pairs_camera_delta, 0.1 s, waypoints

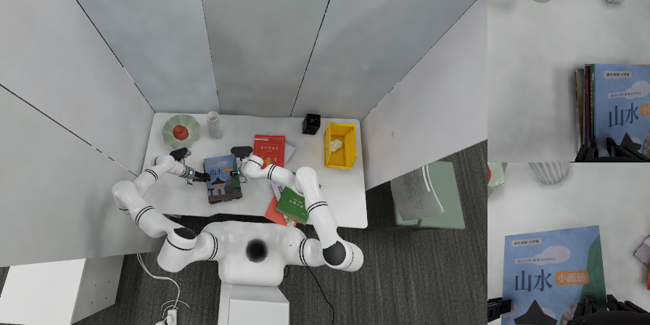R -34 61 1285, -22 16 96, 97 -6 24, 22. L -190 86 1279, 41 25 87, 90 -24 -36, 15. Camera 1310, 0 -30 -95

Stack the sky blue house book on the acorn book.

R: position x=-21 y=+5 z=-7 rotation rx=-0.5 ry=-3.8 rz=+0.5 grip=-2 | L: position x=+16 y=-4 z=-4 rotation rx=-0.1 ry=+1.0 rz=-0.3 grip=-2
